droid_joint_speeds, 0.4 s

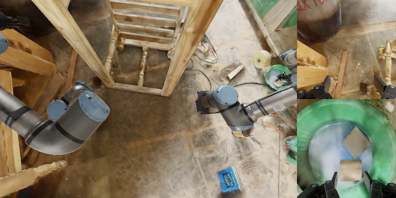R joints -157 -138 -98 -34 90 -18, 123 -1093 45, 0 1 -100, -76 -65 -1, 58. L joints -45 -54 -110 -85 70 41, 378 522 605, 48 -1 -88, 0 -100 2, 88. Camera -151 -25 1229, 20 -1 -98, -10 -100 -1

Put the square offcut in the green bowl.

[0.29, 0.39, -0.53, 0.14, 0.01, 0.64, 0.34, 0.00, 0.00, 0.00, 0.00, 0.00, 0.00, 0.00]
